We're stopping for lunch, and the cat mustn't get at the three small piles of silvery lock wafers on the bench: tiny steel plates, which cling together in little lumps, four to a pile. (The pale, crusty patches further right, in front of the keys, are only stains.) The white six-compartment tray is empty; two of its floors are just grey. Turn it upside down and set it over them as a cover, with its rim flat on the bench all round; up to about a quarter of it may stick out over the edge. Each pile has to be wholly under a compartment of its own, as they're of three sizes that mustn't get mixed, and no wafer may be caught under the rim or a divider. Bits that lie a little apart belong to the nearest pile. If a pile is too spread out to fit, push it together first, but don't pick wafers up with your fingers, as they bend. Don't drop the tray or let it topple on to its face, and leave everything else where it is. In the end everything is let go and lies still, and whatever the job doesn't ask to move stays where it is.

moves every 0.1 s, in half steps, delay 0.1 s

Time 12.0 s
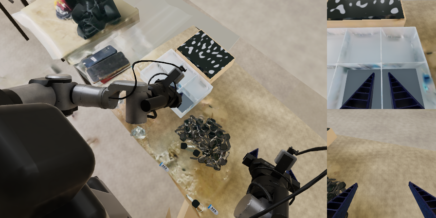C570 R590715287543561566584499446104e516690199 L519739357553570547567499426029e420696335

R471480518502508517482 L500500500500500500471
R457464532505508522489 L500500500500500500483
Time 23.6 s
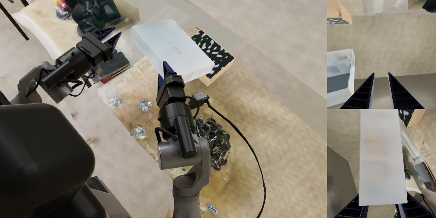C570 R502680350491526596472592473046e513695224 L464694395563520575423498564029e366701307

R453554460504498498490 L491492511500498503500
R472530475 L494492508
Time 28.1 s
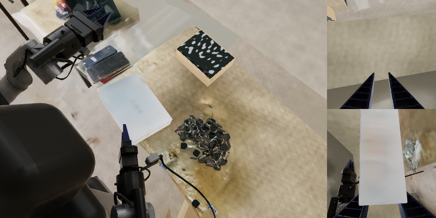C570 R468726317491514599479597484046e488698184 L457682406557524578421490561029e363695321

R500510500
R501504498
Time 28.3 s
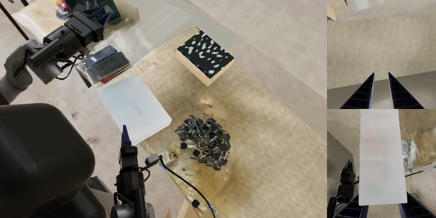C570 R468727317491514599479597484046e489698184 L457682406557524578421490561029e363695321

R501502498
hold
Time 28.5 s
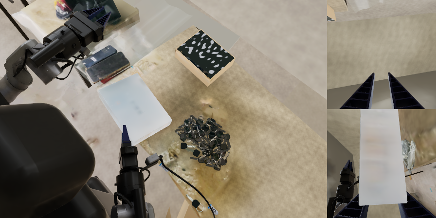C570 R468728317491514599479597484046e489698184 L457682406557524578421490561029e363695321

R502502501500500500521
R502502501500500500521
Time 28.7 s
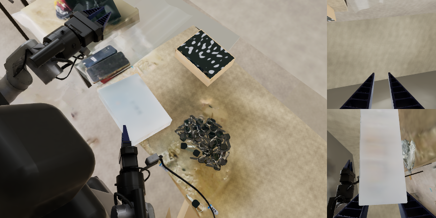C570 R468728317491514599479597484047e489698184 L457682406557524578421490561029e363695321

R500502500499500502518
R498504499
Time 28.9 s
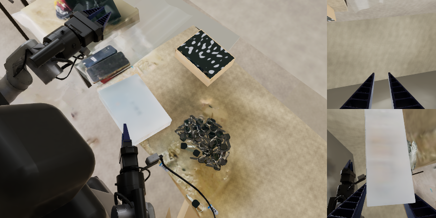C570 R468727317491514599479597485064e489698184 L457682406557524578421490561029e363695321

hold
hold
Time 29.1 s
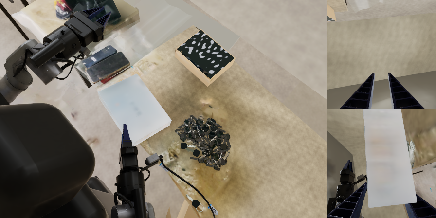C570 R468728317491514599479596484066e489698184 L457682406557524578421490561029e363695321

hold
R499504502493498492500
R498506503488496486500
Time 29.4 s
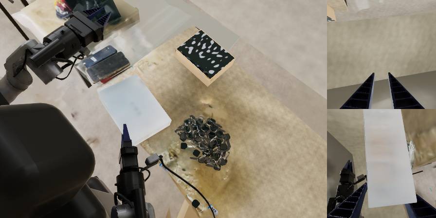C570 R467728317491516598480596483066e488698184 L457682406557524578421490561029e363695321

R499504507483496479500
R498506509479494475500
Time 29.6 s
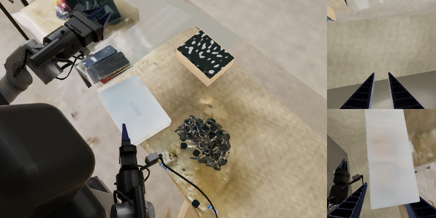C570 R467730317490522597486596477066e485699184 L457682406557524578421490561029e363695321

R499502504484496482500
R503498500488498486500
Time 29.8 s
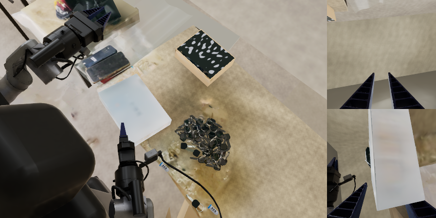C570 R466731318490529595493595471066e481700184 L457682406557524578421490561029e363695321

R502500484493498492500
R503496474
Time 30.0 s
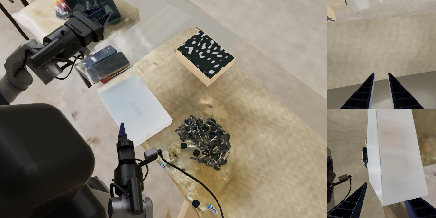C570 R467731317490534594499594466066e478701184 L457682406557524578421490561029e363695321

R503500467
R502500468
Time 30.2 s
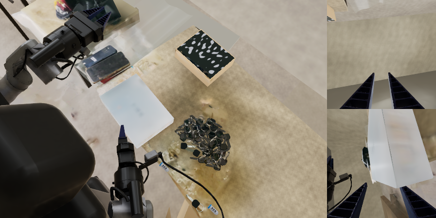C570 R467730314490534594499594466066e478699182 L457682406557524578421490561029e363695321

R509480466
R517460462
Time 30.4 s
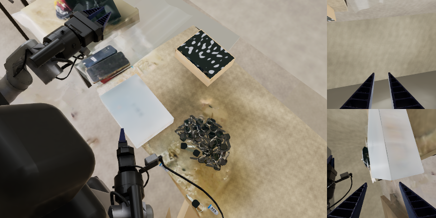C570 R467730312490534594499594466066e479698180 L457682406557524578421490561029e363695321

R525432466
R528416468e503472467
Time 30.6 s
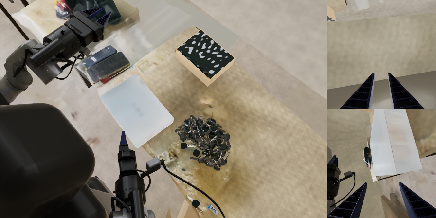C570 R469726308490534594499594466066e480695176 L457682406557524578421490561029e363695321

R524420476e503478474
R522436479
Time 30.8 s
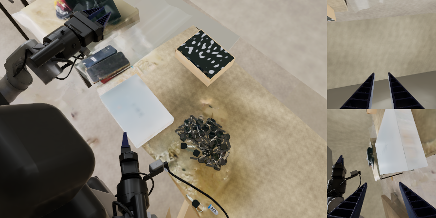C570 R472716305490534594499594466066e481692172 L457682406557524578421490561029e363695321

R512468489
R505490497
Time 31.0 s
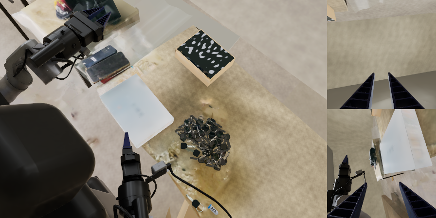C570 R474711303490534594499594466066e482690171 L457682406557524578421490561029e363695321

hold
hold
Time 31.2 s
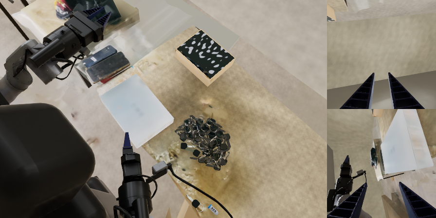C570 R474710303491534594499594466066e482690170 L457682406557524578421490561029e363695321

hold
hold
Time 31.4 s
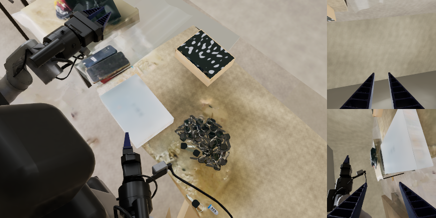C570 R474710303491534594499594466066e482690170 L457682406557524578421490561029e363695321

hold
hold
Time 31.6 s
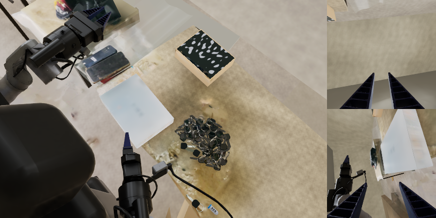C570 R474710303491534594499594466066e483690170 L457682406557524578421490561029e363695321

hold
hold
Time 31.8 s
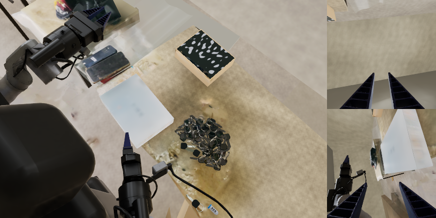C570 R474710303490534594499594466066e483690170 L457682406557524578421490561029e363695321

hold
hold
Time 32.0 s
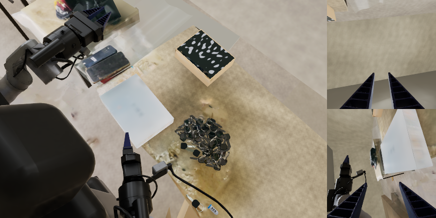C570 R474710303490534594499594466066e483690170 L457682406557524578421490561029e363695321

hold
hold
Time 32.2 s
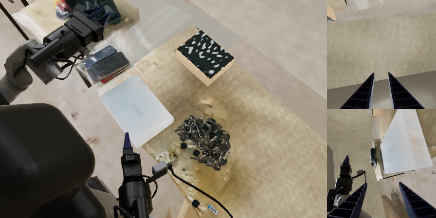C570 R474710303490534594499594466066e483690170 L457682406557524578421490561029e363695321

done
